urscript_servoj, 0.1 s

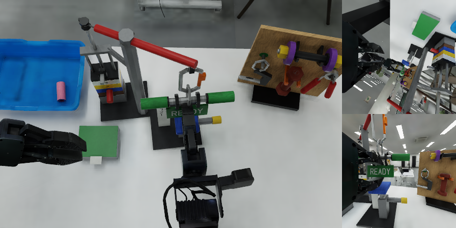R joints 2 -8 52 -87 -101 -46 9, 455 -20 224, 98 11 -18, -17 -3 -98, 46. L joints -25 64 -42 -74 162 73 28, 335 217 306, 1 -87 -49, 48 -43 76, 26. Camera 171 15 1012, 33 0 -94, 1 -100 0
servoj([0.0415, -0.1350, 0.9120, -1.5184, -1.7706, -0.7957, 0.1619]) # right
rq_move(142) # right
servoj([-0.4348, 1.1202, -0.7323, -1.2946, 2.8342, 1.2778, 0.4921]) # left
rq_move(190) # left

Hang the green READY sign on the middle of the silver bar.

servoj([0.0366, -0.1381, 0.9200, -1.5172, -1.7801, -0.8013, 0.1500]) # right
rq_move(177) # right
rq_move(186) # left
